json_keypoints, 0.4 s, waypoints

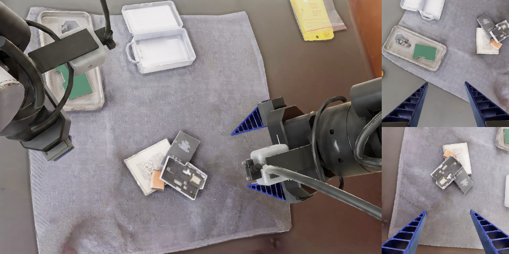R 322 -147 67, 14 38 -91, 95 22 24, 78. L 397 124 85, 23 -45 -87, -89 -45 0, 70. Camera 141 201 711, 32 -37 -87, -17 -93 33
{"right": {"points": [305.4, -192.6, 176.6, 275.6, -157.4, 55.4, 368.6, -136.1, 78.5]}, "left": {"points": [370.3, 177.4, 188.5, 356.9, 103.3, 84.7, 437.7, 144.1, 84.7]}}

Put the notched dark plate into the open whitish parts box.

{"right": {"points": [315.3, -146.2, 172.6, 283.8, -139.5, 46.1, 361.5, -77.3, 71.7]}, "left": {"points": [370.3, 177.3, 188.6, 357.1, 103.4, 84.7, 437.6, 144.0, 84.7]}}
